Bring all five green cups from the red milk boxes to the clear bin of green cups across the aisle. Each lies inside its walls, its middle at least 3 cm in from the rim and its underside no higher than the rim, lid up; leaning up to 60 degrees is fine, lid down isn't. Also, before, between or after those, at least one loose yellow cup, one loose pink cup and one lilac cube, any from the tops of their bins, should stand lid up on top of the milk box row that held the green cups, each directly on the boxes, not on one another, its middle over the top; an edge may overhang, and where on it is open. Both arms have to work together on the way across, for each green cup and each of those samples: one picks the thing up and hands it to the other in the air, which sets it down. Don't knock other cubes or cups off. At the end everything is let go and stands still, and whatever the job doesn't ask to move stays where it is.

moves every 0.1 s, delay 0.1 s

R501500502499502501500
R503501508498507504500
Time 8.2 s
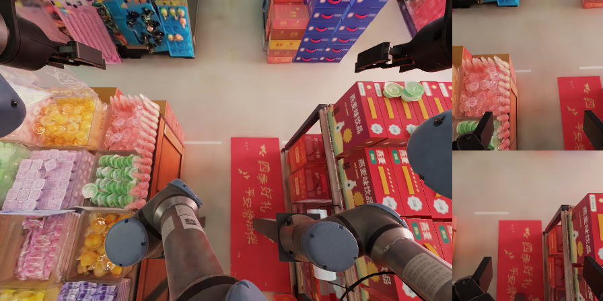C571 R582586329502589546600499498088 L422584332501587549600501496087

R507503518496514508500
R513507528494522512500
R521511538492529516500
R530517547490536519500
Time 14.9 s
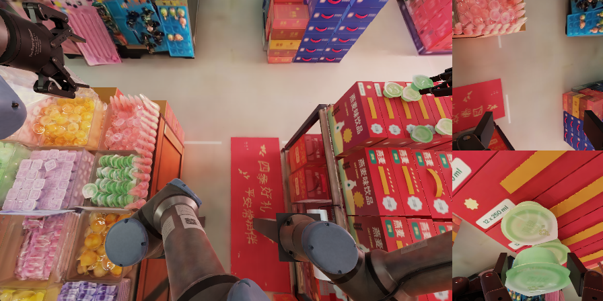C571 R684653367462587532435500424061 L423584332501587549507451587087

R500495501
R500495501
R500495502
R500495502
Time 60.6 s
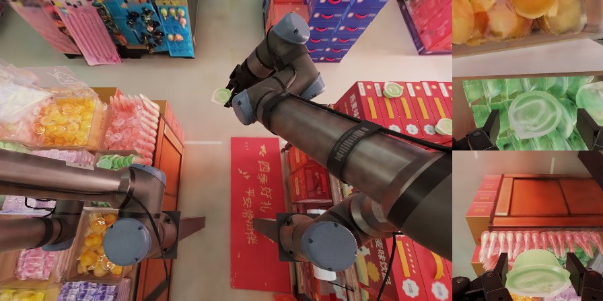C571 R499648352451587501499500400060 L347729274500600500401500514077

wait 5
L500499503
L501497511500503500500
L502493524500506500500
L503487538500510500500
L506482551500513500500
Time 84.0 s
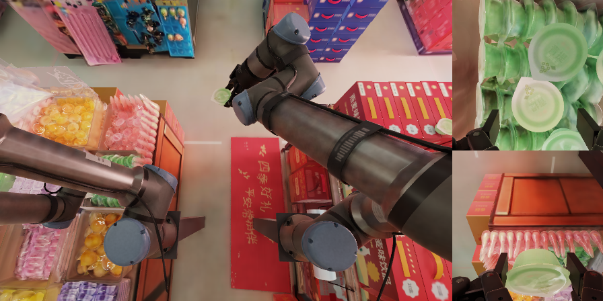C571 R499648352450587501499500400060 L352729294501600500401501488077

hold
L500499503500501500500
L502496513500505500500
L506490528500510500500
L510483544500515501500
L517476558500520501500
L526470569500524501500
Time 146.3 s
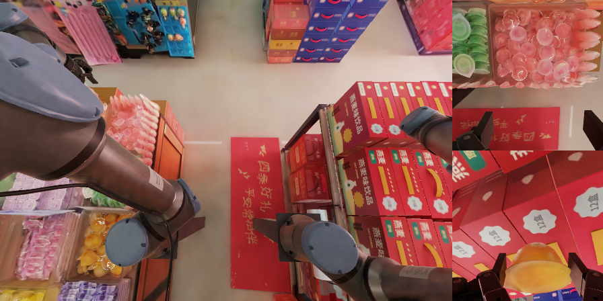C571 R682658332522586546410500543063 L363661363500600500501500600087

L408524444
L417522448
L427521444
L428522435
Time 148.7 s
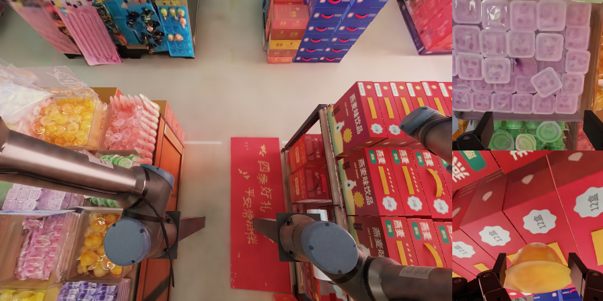C571 R682658332522586546410500543063 L295682300500600500497500600087

L500506501500486500500
L501507501500482500500
L501509502500480500500
L502509502500478499500
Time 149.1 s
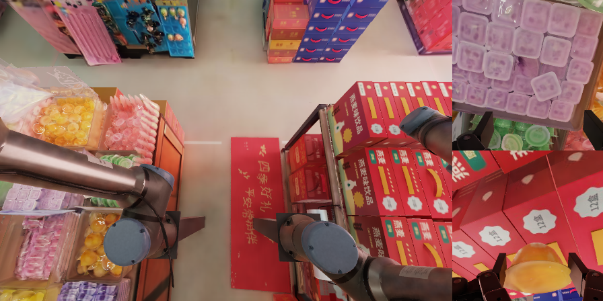C571 R682658332522586546410500543063 L295683300500600500478500598087

L502510502500477499500
L502510502500475499500
L500511502500473500500
L501512502500472500500
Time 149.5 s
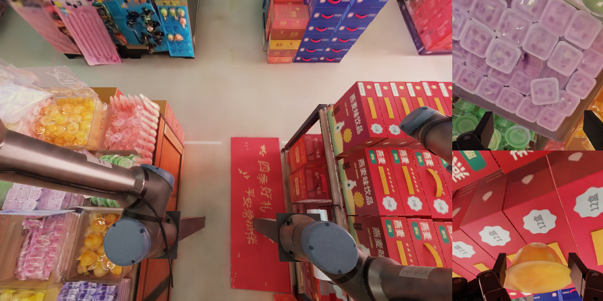C571 R682658332522586546410500543063 L295687301500600500450500587087

L502512502499471500500
L502512502499470500500
L502513502499469500500
L501513501500469500500
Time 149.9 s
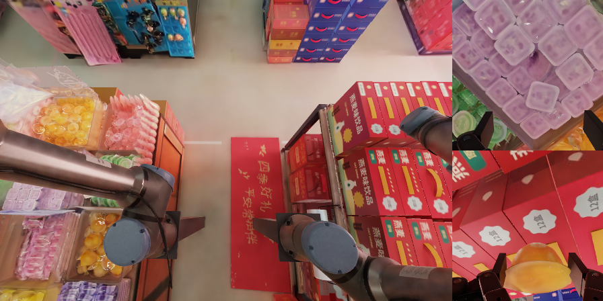C571 R682658332522586546410500543063 L295691301500600499422501563087

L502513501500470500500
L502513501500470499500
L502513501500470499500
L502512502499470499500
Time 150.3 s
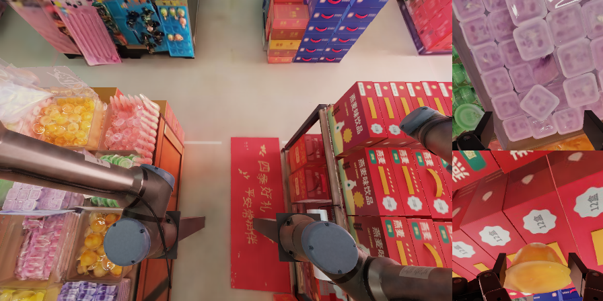C571 R682658332522586546410500543063 L295696302501600500403502525087

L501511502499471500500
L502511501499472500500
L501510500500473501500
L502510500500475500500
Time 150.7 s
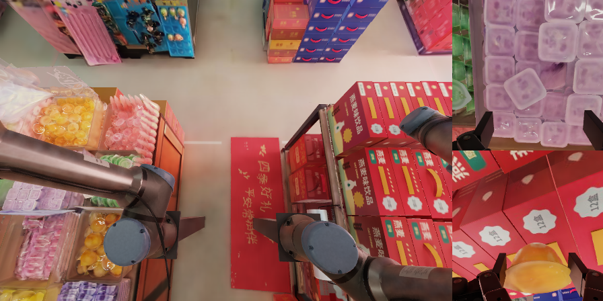C571 R682658332522586546410500543063 L295699302501600499400501493087

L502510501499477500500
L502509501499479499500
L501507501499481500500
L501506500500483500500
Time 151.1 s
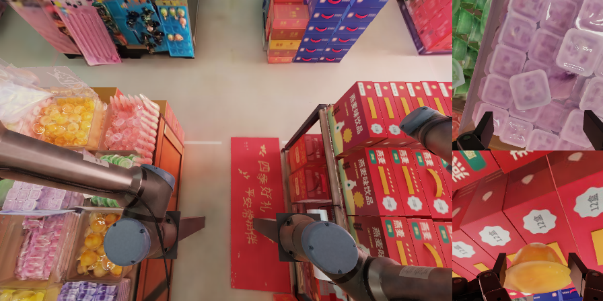C571 R682658332522586546410500543063 L296702302502600499406501465087

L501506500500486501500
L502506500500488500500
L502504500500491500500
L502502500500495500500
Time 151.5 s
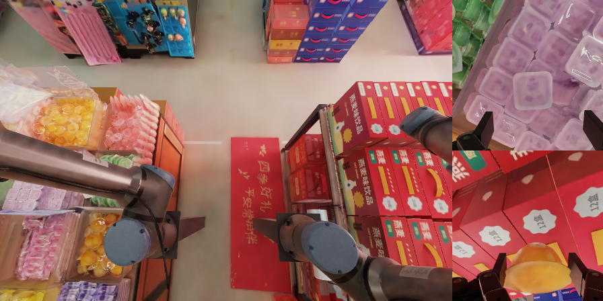C571 R682658332522586546410500543063 L296704302502600499414501449087

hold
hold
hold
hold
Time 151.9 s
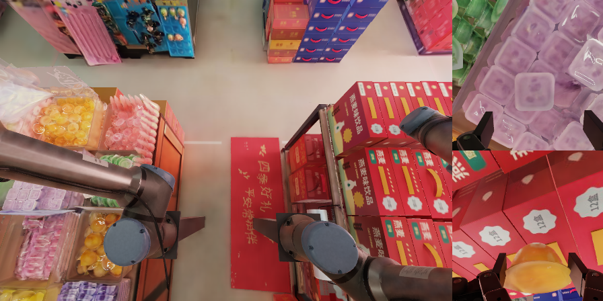C571 R682658332522586546410500543063 L296704302501600499415501447087

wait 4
L500500500500503499500
L500500500500507499500
L499501499500512499500
L499501498501515500500
L498501497502518500500
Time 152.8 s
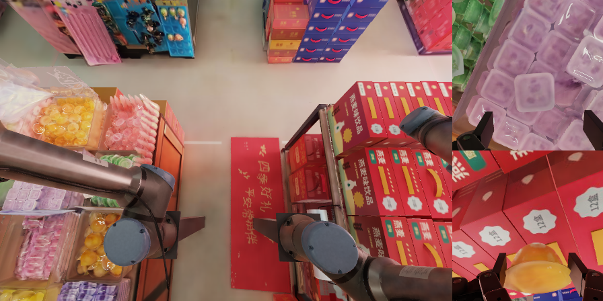C571 R682658332522586546410500543063 L296704302502600499409502458087

L499501497502521500500
L499501497502523500500
L500501497502525500500
L499501496502527499500
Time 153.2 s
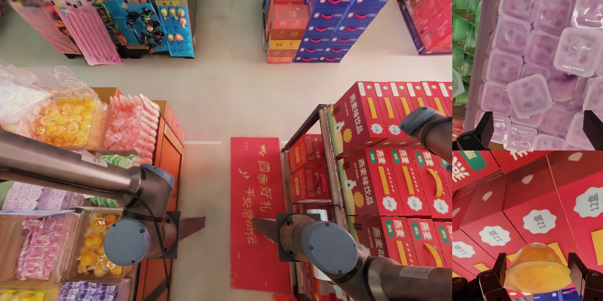C571 R682658332522586546410500543063 L296705301502600501402502481087

L499500496502529500500
L499500496502530500500
L499501496503530500500
L499501496503530500500
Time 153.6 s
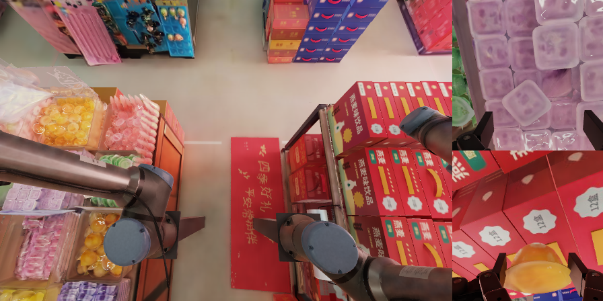C571 R682658332522586546410500543063 L296705300503600502401502517087

L499500496503529500500
L499500496503529501500
L500501496503528501500
L500501496503527501500
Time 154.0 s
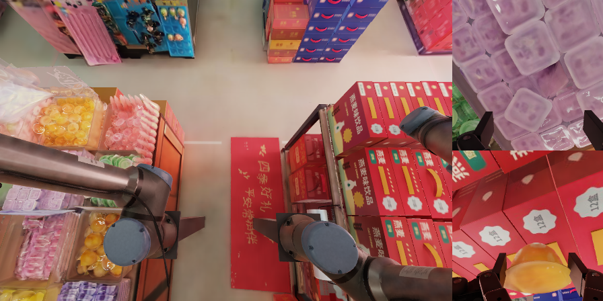C571 R682658332522586546410500543063 L296705299504600505414501551087

L499500496502525501500
L499500496502523501500
L499500497502520501500
L499500497502517501500
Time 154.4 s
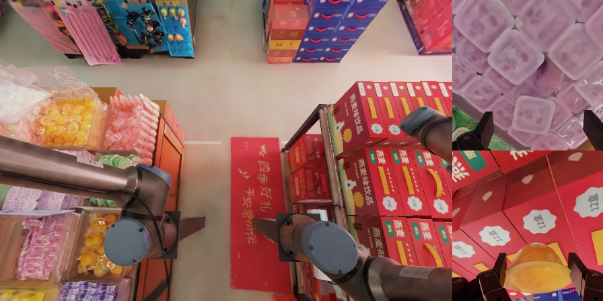C571 R682658332522586546410500543063 L296705297504600506434498575087

L500500498502514501500
L500500498501511500500
L500500499501506500500
hold
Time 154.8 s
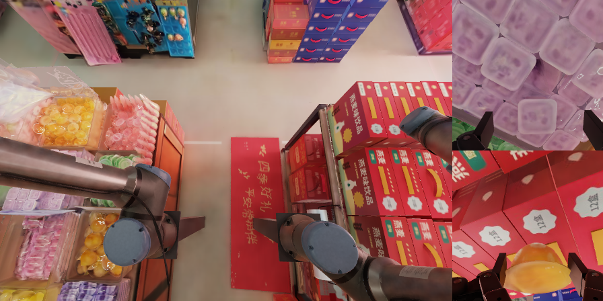C571 R682658332522586546410500543063 L296705297504600508448496585087

hold
hold
hold
hold
L499504500500500500478
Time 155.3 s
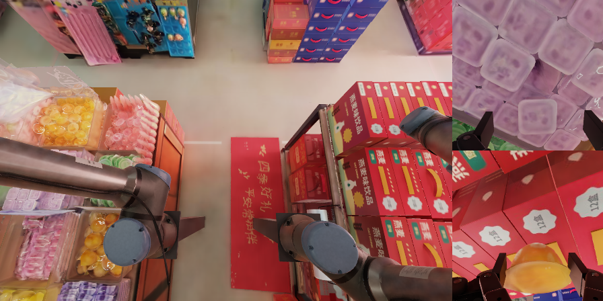C571 R682658332522586546410500543063 L296705297504600508448496586087

L498507501500500499478
R500504500 L498510501500500499479
R500507499 L498510501500500499493
R500510499 L500511501
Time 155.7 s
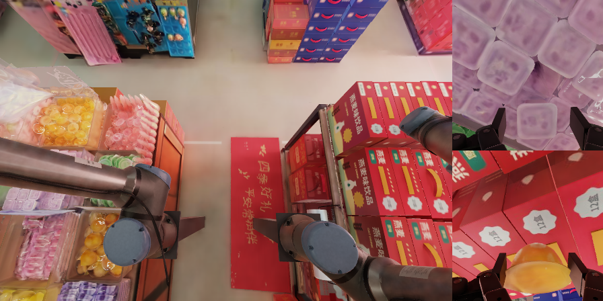C571 R682659332522586546410500543062 L295707297505600508448496586066

R499510499 L500511501
R499511500 L500510501
R500511500 L501509501
R500510501 L501508501
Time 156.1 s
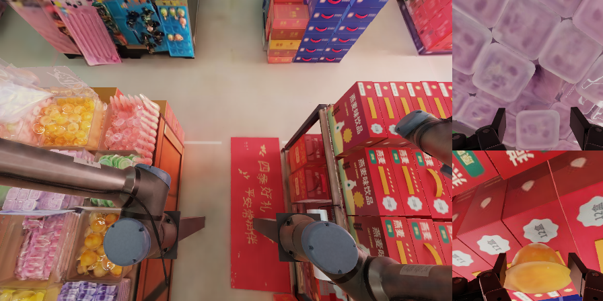C571 R682662331522586546410500543062 L295711297505600508448496586066

R500509500 L501506501
R499507500 L501504501
R499505500 L501502501
R500502500501500500525 L501502501500501500460
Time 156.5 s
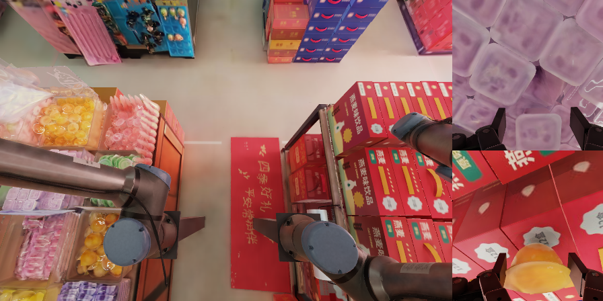C571 R682665331522586546410500543062 L295712297505600508448496586066

R500501500501500500525 L501502501500500500460
R500501500501500500525 L501501501500500500460
R499501500500500500518 L501501500500500500474
R499501500500500500506 L501501500500500499485
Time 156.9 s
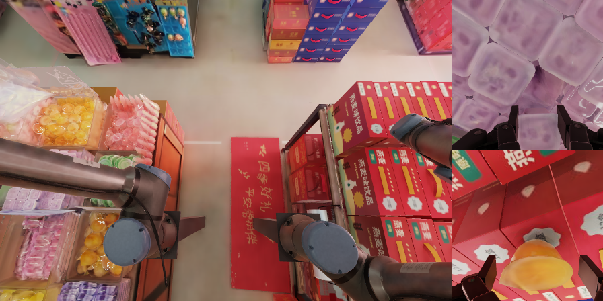C571 R682665331522586547410500543087 L295712297505600508448496586040

R499500500 L501501500500500499485
L501501500500500499485
hold
hold
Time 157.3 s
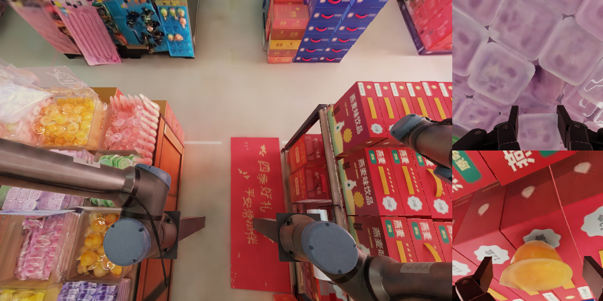C571 R682666331522586546410500543087 L295712297506600508449496586040

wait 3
R500494500 L501494500
R500488500 L501488500
R501483501 L500483500
R501482501 L498481500
R501482501 L498481500
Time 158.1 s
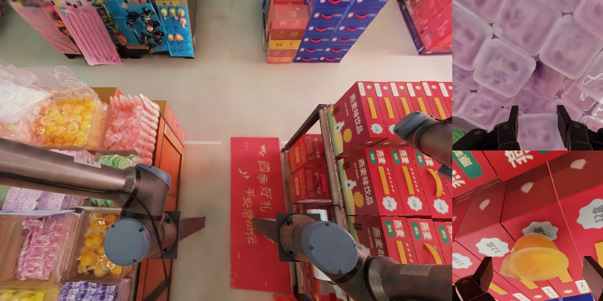C571 R682661331522586546410499543087 L296708297506599508449497586040

R500482501 L498480500
R501482501 L498481500
R501485501 L497483500
R501491500 L498489500
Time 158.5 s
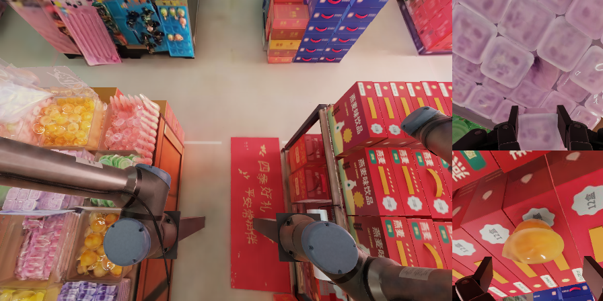C571 R682655331522586546410500543087 L296703297506599508449497586040

R501497500 L497494500
L498497500
L498498500
L498498500
L498498500
L498498500
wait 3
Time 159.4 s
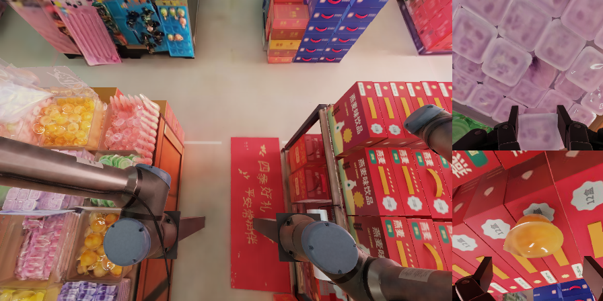C571 R682654331522586546410500543087 L295701297506600508449496586040

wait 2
L503499505
L509495517499501500490
L520489536499503500490
L534484555499505500490
L547478571499506500490
L563475582498507500490
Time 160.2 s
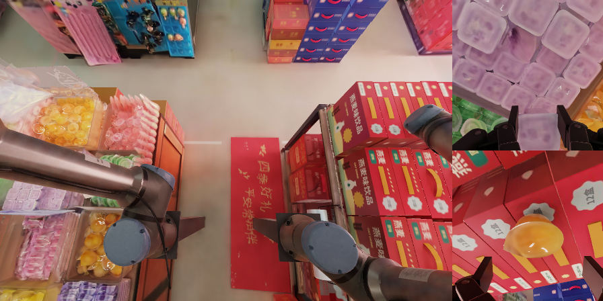C571 R682654331522586546410500543087 L305696314506600507453497588040

L578470589498507500490
L594467592498508500490
L610464590498509500490
L625463584498510501490
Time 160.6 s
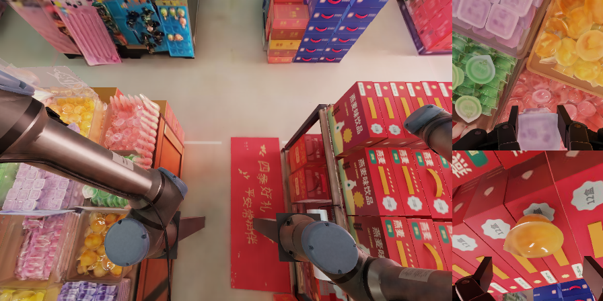C571 R682654331522586546410500543087 L331685343506600504460499592040

L585476551498507501490
L592476544498507501490
L609473539498508500490
L599475535499507500490
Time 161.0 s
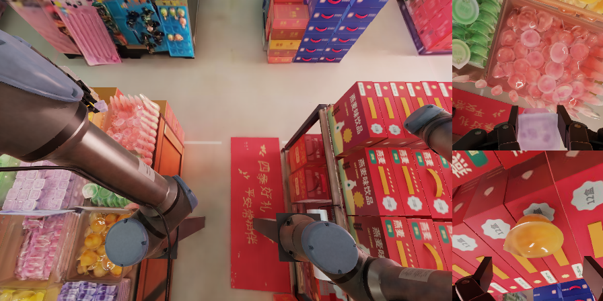C571 R682654331522586546410500543087 L366675364505600501470500595040

L601475523499507501490
L613474515499508501490
L602476513499507501490
L598478501499507501490
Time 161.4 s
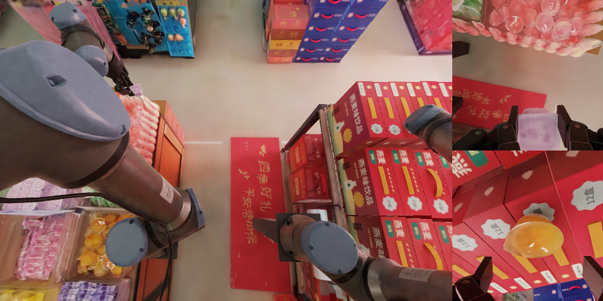C571 R682654331522586546410500543087 L406664375504600500480501598040

L605476492499507501490
L642467483500510502490
L628470471500509502490
L614474463500508502490
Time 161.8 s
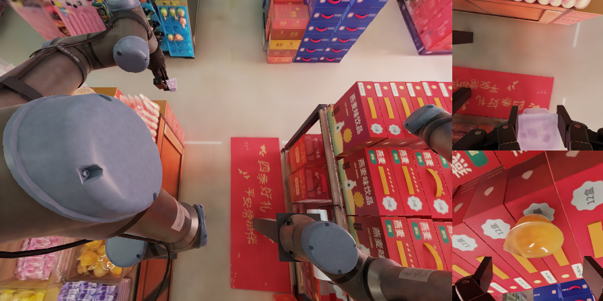C571 R682654331522586546410500543087 L446655372502600500489501599040

L597477459500508501490
L580481459500506501490
L563485463500505501490
L545489471500504501490
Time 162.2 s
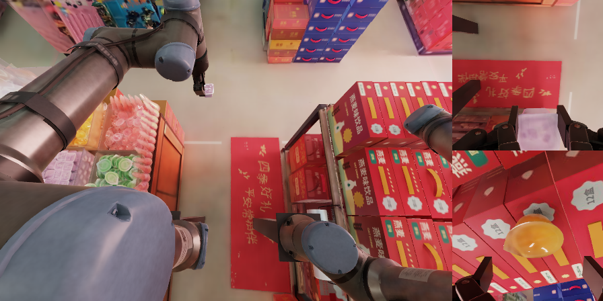C571 R682654331522586546410500543087 L481646359500600500498500600040

L527494481
L511499490
L503502496
L500502498
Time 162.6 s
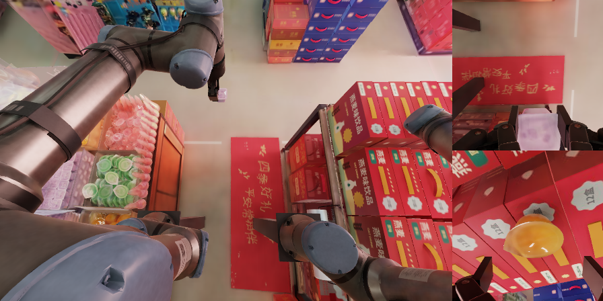C571 R682654331522586546410500543087 L490643353500600501501499600040

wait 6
R495500505500498500500
R482499518499493500500
R460497538499485500500
R436495556498476500500
R413492568498469500500
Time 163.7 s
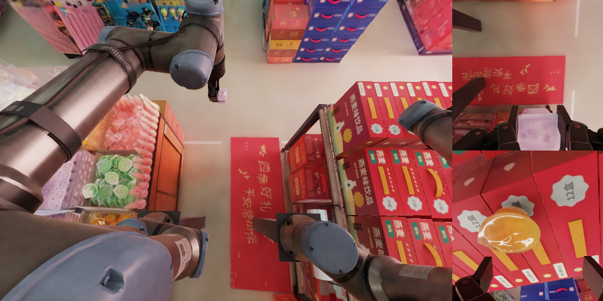C571 R673654340516586548405500532087 L490644352500600500501500600040

R391491573498463500500
R371489572498458500500
R354488564498454500500
R402491538499470500500
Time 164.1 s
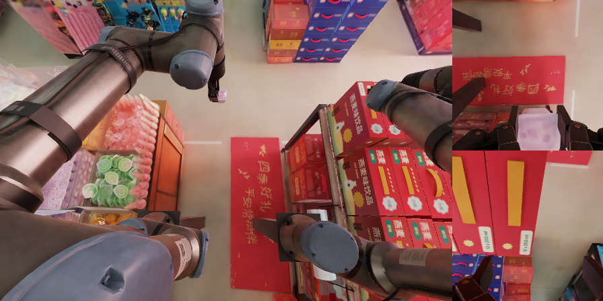C571 R633651365493588548401500486087 L490644352500600500501500600040

R394491528500469500500
R377490520500464500500
R388491516500467500500
R390489504500468500500
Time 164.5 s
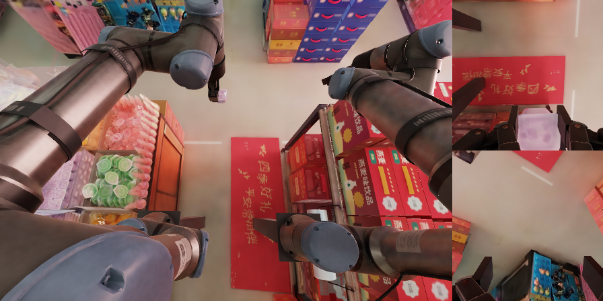C571 R591648375474588539417500445087 L490644352500600500501500600040

R381488493500465500500
R392490493500468500500
R401490483501470501500
R400489473501469501500
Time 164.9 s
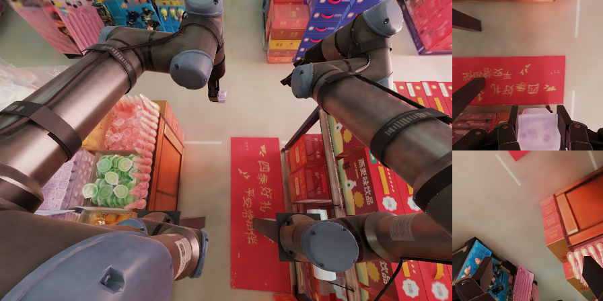C571 R552644374460588526444500417087 L490644352500600500501500600040

R370486458501459501500
R392487455500465501500
R413489457500471502500
R437491464500479502500
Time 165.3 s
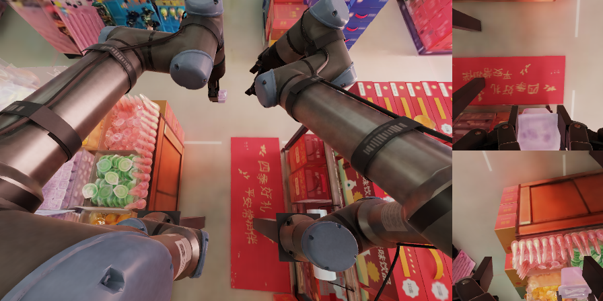C571 R514641360452587508483500401087 L490644352500600500501500600040

R462494476501487501500
R484496489500494500500
R496499496
hold
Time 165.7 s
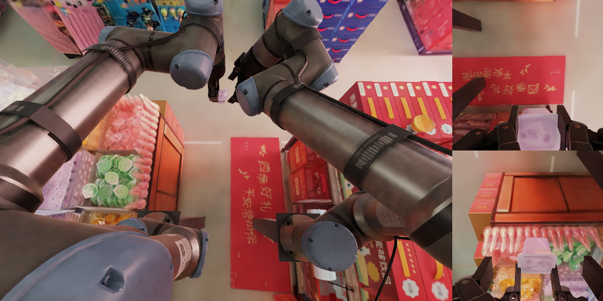C571 R501638352450587500499500400087 L490644352500600500501500600040

hold
hold
R498504499500500500489
R497507499500500500489
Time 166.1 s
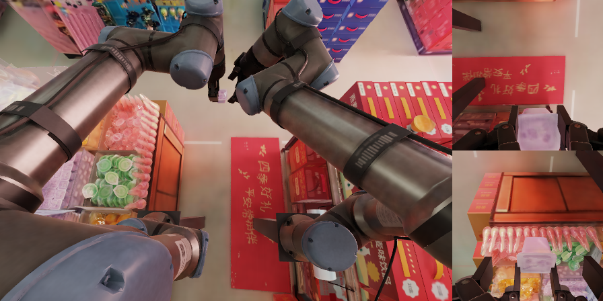C571 R501638352450587500499500400087 L490644352500600500501500600040

R495510500500500500489
R495510500
R494510500
R494510499
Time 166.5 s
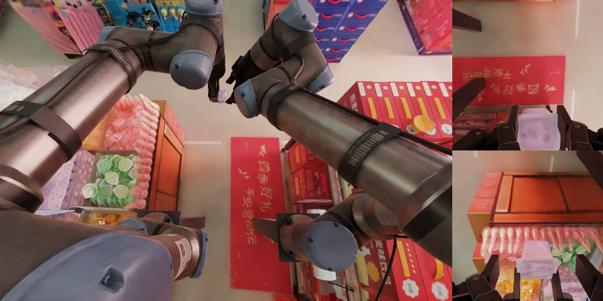C571 R500641352450587500499500400076 L490644352500600500501500600040

R495509499
R496508499
R497506500
R497505500
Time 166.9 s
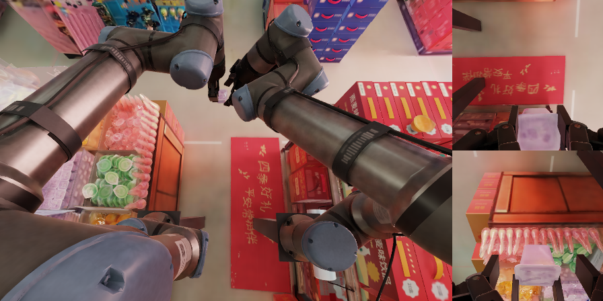C571 R498644352450587500499500400076 L490644352500600500501500600040

R498503500
R499502499
hold
hold
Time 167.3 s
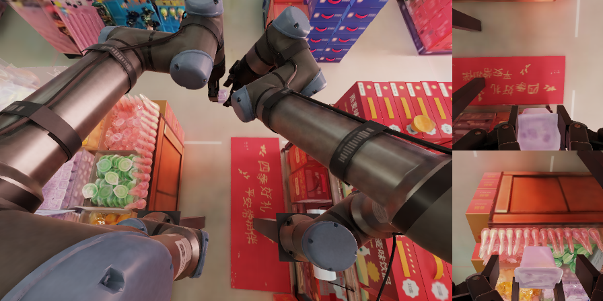C571 R498645352450587500499500400076 L490644352500600500501500600040

R500500500500500500460
R500500500500500500460
R500500500500500500460
R500500500500500500463
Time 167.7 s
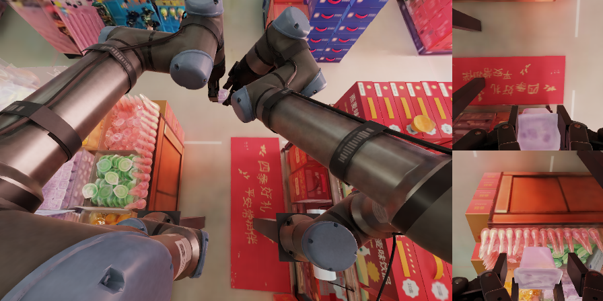C571 R498645352450587500499500400047 L490644352500600500501500600040

R500500500500500500478
R500500500500500500484
R500500500500500500484
R500500500500500500484
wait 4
L500500500500500500538
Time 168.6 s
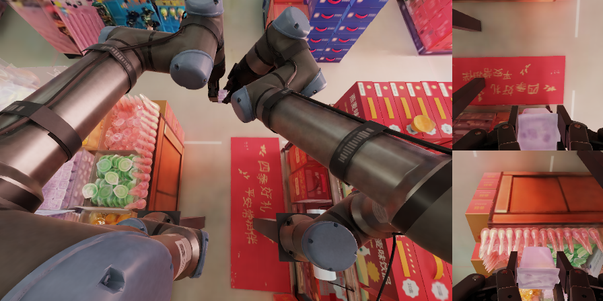C571 R497645352450587500499500400041 L490644352499600500501500600040

L500500500500500500538
L500500500500500500538
L500500500500500500529
L500500500500500500517
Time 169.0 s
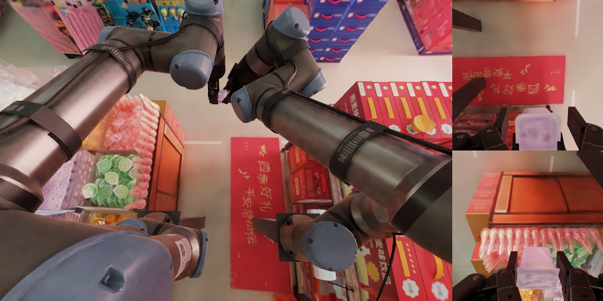C571 R497645352450587500499500400041 L490644352500600500501500600067

hold
hold
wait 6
R500497500 L500494500
R500494500 L500488500
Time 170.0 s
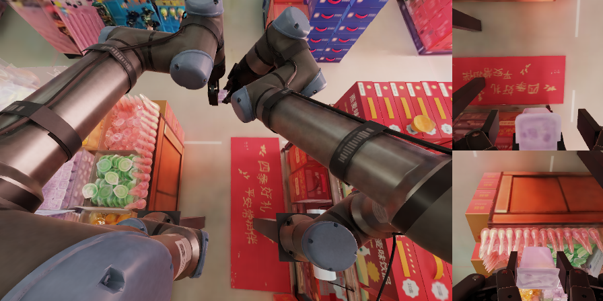C571 R497645352450587500499500400041 L490644352500600500501500600078

R500491500 L500482501
R500490501 L500481501
R500490501 L500482501
R500490501 L500482501
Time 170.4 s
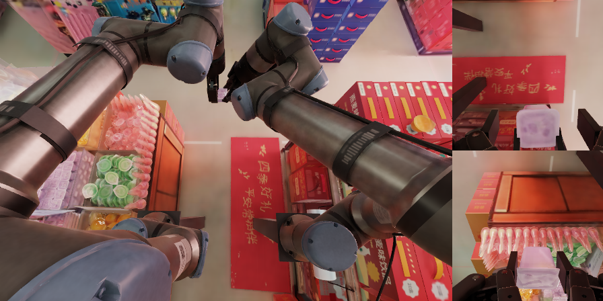C571 R498643352450587500499499400041 L490639352500600500501500600078

R500492500 L500486501
R500495500 L500491501
R500497500 L500496501
L500498501
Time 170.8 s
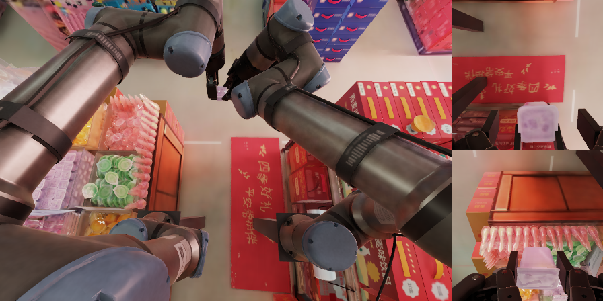C571 R498641352450587500499499400041 L490635352500600500501500600078

L500498501
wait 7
R504501504500501500490
R516501516500505500490
R535503533500510500490
R557504549501516500490
